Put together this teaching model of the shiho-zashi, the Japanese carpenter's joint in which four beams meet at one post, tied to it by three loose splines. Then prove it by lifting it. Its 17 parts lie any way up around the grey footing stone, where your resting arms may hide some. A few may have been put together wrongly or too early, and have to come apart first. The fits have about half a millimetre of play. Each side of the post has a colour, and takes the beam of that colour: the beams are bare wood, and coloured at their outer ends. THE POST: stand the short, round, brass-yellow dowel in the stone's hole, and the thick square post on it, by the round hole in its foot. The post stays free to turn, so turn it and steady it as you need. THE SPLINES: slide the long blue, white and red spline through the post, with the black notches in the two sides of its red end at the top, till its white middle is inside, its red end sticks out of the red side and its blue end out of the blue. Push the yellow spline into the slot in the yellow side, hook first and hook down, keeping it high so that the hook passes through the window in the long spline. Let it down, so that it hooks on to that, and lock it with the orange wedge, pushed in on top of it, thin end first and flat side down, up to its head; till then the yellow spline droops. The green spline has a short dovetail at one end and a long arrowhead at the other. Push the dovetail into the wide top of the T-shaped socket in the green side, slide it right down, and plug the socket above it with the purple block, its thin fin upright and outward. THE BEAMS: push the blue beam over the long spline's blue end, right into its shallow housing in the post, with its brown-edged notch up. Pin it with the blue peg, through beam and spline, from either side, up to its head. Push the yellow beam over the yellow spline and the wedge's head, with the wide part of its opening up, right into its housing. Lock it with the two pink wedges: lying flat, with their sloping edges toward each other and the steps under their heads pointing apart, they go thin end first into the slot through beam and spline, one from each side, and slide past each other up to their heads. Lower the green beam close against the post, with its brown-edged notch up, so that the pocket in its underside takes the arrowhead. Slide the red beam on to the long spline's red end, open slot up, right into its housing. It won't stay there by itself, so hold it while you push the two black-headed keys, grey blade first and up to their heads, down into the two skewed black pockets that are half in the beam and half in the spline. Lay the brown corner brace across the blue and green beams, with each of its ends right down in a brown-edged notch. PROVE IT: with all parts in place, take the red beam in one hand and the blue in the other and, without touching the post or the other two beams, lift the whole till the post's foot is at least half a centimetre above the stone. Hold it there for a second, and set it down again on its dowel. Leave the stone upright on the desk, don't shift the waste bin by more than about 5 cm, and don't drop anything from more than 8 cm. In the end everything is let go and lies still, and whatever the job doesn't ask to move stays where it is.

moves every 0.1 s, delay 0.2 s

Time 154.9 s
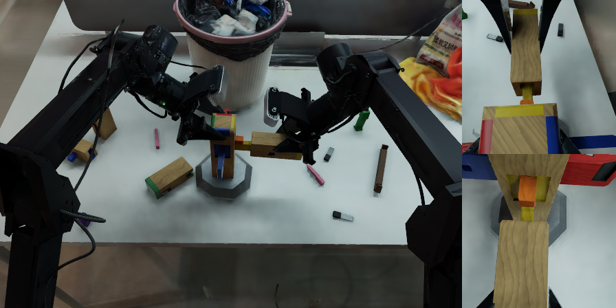C554 R524644360442581507511499599032 L499634363578563493492500400048

R498500500
hold
hold
hold
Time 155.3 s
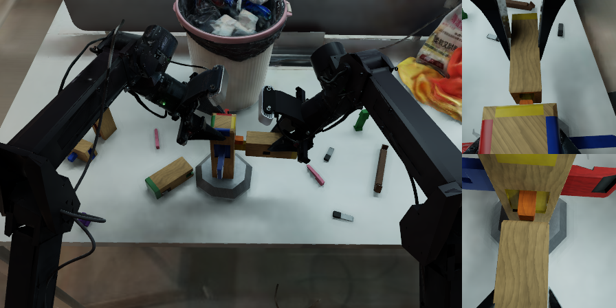C554 R522643361442581506510500599032 L499634363578563493492500400048

R495500500501500500490
R491500501501499502490
R491500501
R491500501
R491500501
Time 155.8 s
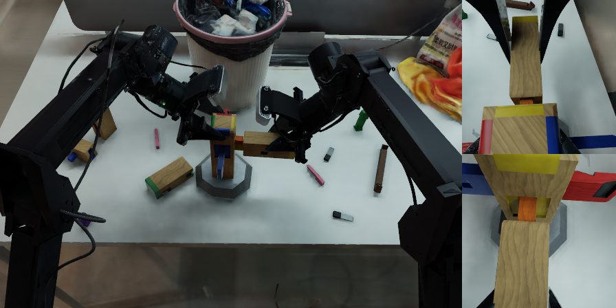C554 R521643361441581506510500600032 L499634363578563493492500400048

R490500501
R493500500
R494500500
R494500500
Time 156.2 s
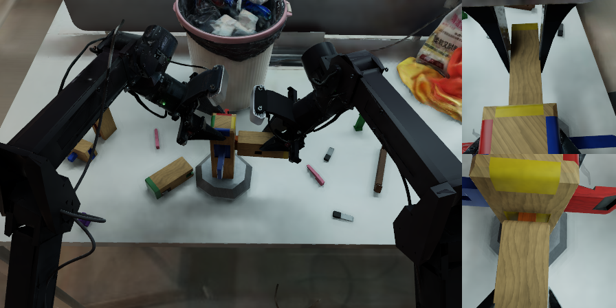C554 R518644361440580506509500600032 L499634363578563493492500400048

R493500501
R493500501
R496500500
R497500500
